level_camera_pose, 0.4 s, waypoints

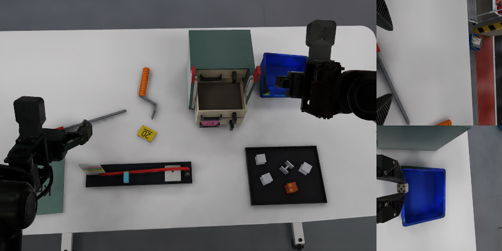R 282 749 434, 5 83 55, 100 -2 -5, 17. L -277 812 352, 4 66 75, 100 0 -6, 96. Camera 858, 3 92 38, 100 -4 0
R570687359505583555600498495017 L431703338504566575600500494096

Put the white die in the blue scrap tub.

R577693368504580560600499494000
